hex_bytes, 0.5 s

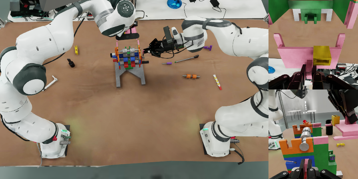R 67 870 626, -96 26 -13, -11 7 99, 10. L -53 802 747, -6 87 49, -99 0 -12, 13. Camera 1172, 0 92 39, 100 0 0

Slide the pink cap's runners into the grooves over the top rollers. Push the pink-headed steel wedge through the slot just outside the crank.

7AC8098237FB7F77F0FFE7FF8007FF800800800FFF
